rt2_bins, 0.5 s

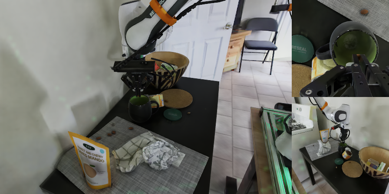R 599 10 139, 0 0 -100, 95 30 0, 10. Camera 296 565 531, 36 -75 -55, -91 -41 -4

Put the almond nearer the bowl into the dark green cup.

0 127 131 111 128 128 128 255
